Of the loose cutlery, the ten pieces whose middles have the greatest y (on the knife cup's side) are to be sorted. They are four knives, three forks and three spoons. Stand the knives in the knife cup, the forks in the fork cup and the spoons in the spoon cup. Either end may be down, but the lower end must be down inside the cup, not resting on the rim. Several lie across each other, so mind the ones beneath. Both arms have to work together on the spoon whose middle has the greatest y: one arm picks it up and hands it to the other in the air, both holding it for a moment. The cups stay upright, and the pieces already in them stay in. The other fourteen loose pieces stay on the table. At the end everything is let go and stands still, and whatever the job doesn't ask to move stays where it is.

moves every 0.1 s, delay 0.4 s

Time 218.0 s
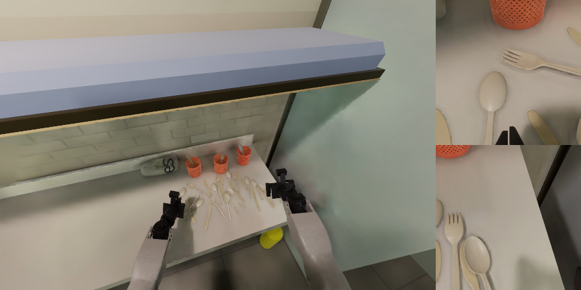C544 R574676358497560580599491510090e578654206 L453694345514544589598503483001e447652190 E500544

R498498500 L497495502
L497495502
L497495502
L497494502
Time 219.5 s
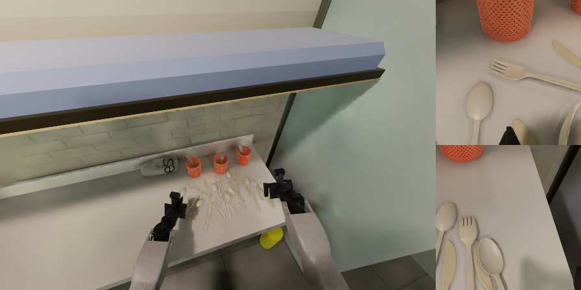C544 R572676357496559580599493510090e577654206 L454692345516543589598501482000e447652189 E500544

L491500488488499507512
L492501488488499507509
L491502488490499506508
L494502490493500503500
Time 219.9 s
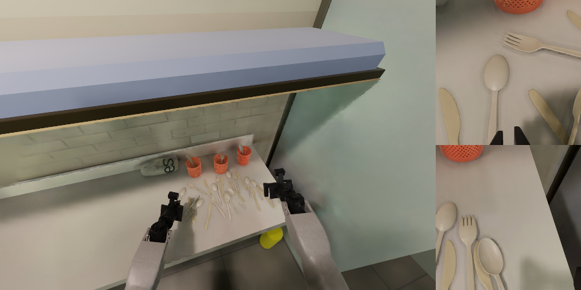C544 R572676357496559580599493510090e577654206 L450693340510556582598508483008e444651187 E500544

L495501494497500502500
L496503494
L497506493
L497507492
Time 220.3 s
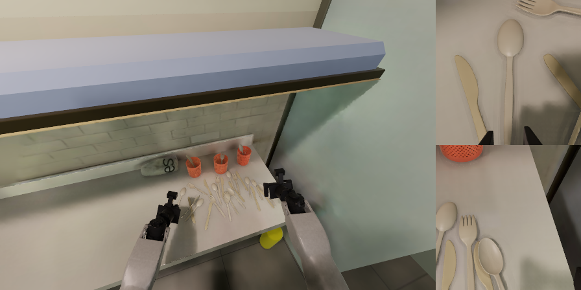C544 R572676357496559580599493510090e577654206 L446693335503568573598513484019e441650187 E500544

L498508495
L499509496
L499507498
L500505498
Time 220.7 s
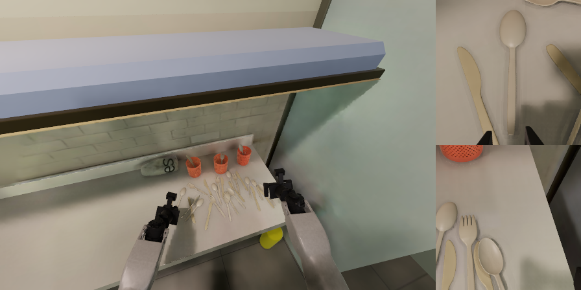C544 R572676357496559580599493510090e577654206 L445694333503569572598514483020e440650186 E500544

L500504498
L500503498
L500503498
L500502499
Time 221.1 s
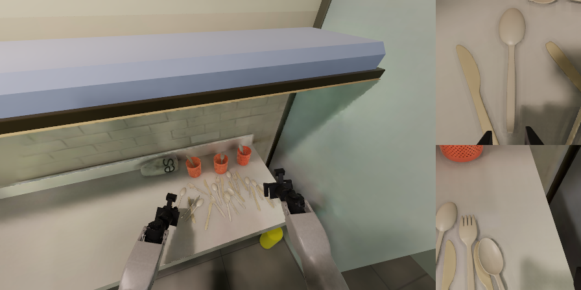C544 R572676357496559580599493510090e577654206 L445695333503569573598514483020e440650185 E500544

hold
hold
hold
L500505505
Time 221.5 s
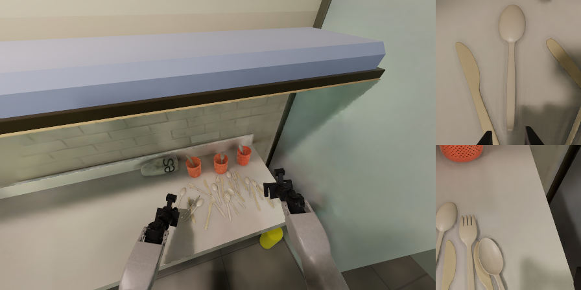C544 R572676357496559580599493510090e577654206 L445696332503569572598514483020e440650185 E500544

L500510511
L500515514
L501511517500501500500
L502509515
L501508512
L501505508
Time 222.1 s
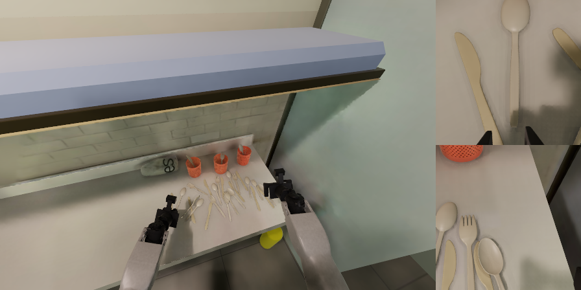C544 R572676357496559580599493510090e577654206 L443700333502570571598514483020e440650186 E500544

L501504505501501500500
L502505504
L501507503
L501506504
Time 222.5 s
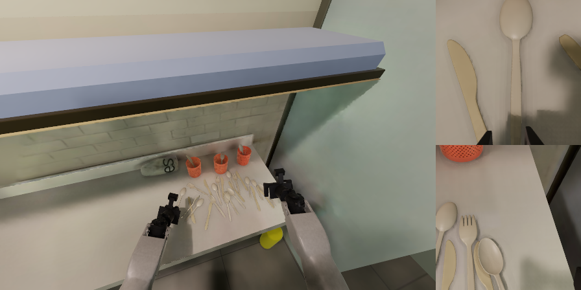C544 R572676357496559580599493510090e577654206 L443704337502570571597514482020e440651191 E500544

L501505504
L501504504
L501501503
L501499503
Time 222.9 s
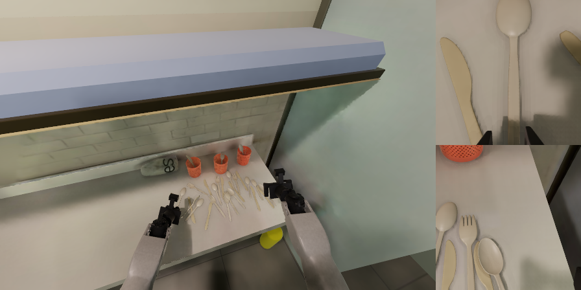C544 R572676357496559580599493510090e577654206 L443707338503570571597514482020e440651192 E500544

L502498503
L502498503
L502498502
L502498502
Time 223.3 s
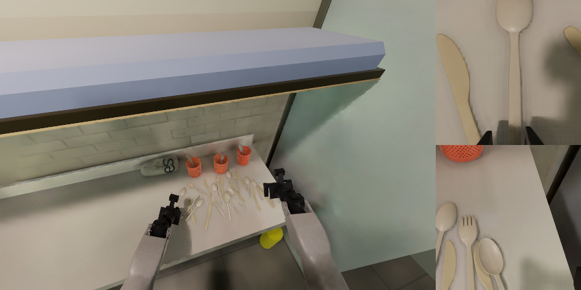C544 R572676357496559580599493510090e577654206 L443709338503570571597515482020e440651193 E500544

L501498502
L501498501
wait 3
L501503499
L502506499
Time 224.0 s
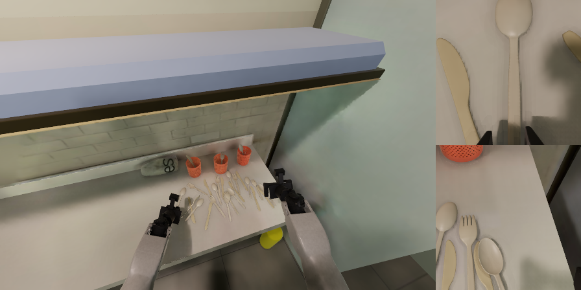C544 R572676357496559580599493510090e577654206 L444708339503570572597514482020e440651193 E500544

L503507499
L501508499
L500506501
L499505501
L499504501
L499505500
L499505499
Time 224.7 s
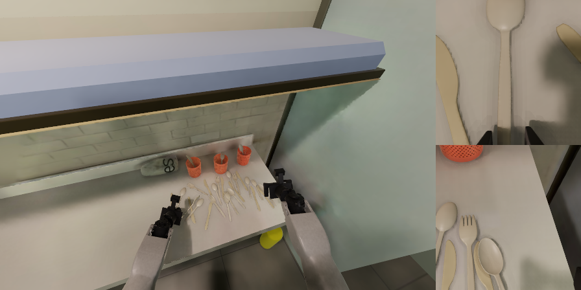C544 R572676357496559580599493510090e577654206 L445711339504570571597514481020e441651193 E500544

L500505499
L499505498499500500479
L499504499499500500479
L498504498499500500491
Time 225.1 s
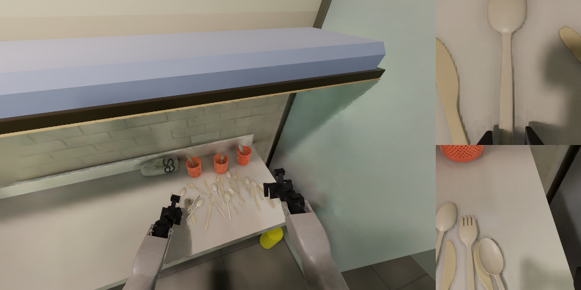C544 R572676357496559580599493510090e577654206 L445711339504569572597514481020e441651194 E500544

L497504498499500500493
L498504498499500500493
L498504498499499500493
L498504498
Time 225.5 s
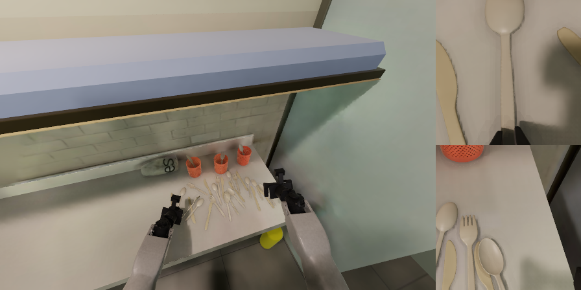C544 R572676357496559580599493510090e577654206 L445711340504569573597514481008e441652194 E500544

L499504498
L499504498
L499504498
L499504498
L499504498
L499504498
L498504498
L498504498
L498504498
L499504498
L499504498
L498504498
R494498499500499501495 L499495497499500500506
R487495498501499503495 L500486495
R479492497502497506492 L505473494505502498500
R475491496502496508492 L511464494511505495500
R482495496501497506492 L509476493509504496500
R483493497501498506492 L509479494509504495500
R479491497501497508492 L518471497512506493500
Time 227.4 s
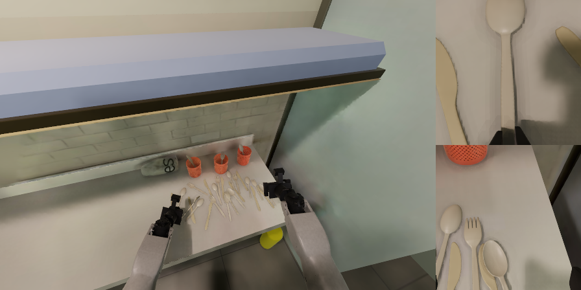C544 R570674357494559581599495512083e576654205 L446709339505569572597514481008e441651193 E500544

R483493497501497506492 L512480497508504495500
R484494497501497505492 L516481496508504494500
R480492496500496507492 L523477497511506492500
R484493497500497506492 L518483497508505494500
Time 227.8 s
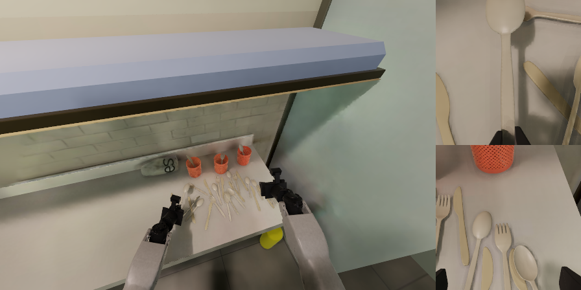C544 R563672356487557581599502515071e574654204 L450700338513560579597510477008e440650187 E500544

R483492498501497506492 L519485497507505494500
R480492497500497507492e501500500 L527480499510506491500
R483493497500497506494e504500500 L522483499508504493500
R484493497500497505500 L526488498507505492500
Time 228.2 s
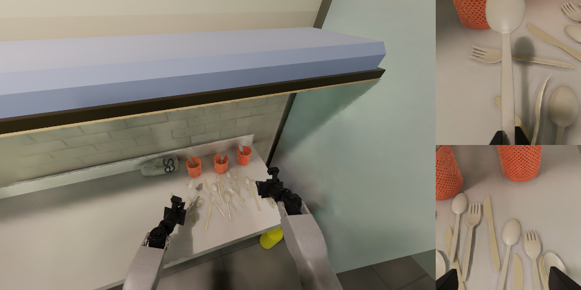C544 R555668355476554581597512521056e572654204 L458691337525545586595505470008e440649183 E500544

R484492498499497506500 L531486499508507490500
R487493498499497506500 L525487500507505492500
R484492498500497506500e502500502 L526491500506505493500
R481490498500496507500e503500503 L531489501508506491500
